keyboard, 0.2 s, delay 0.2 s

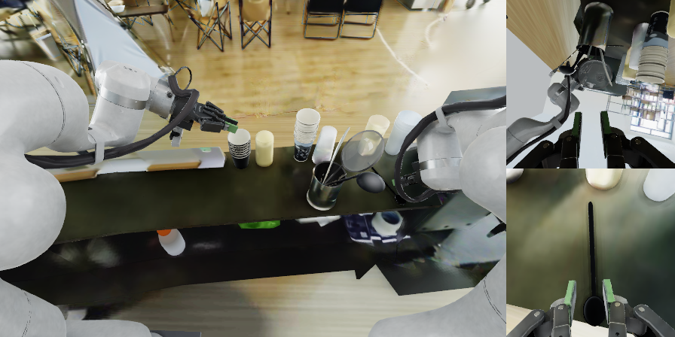R 510 779 542, -17 87 47, 94 0 33, 36. L -70 510 552, 88 47 -6, -7 25 97, 26. Camera 868, -2 79 61, 100 2 0

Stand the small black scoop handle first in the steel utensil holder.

R> d1 f11 w1 x1 L> r1 x1
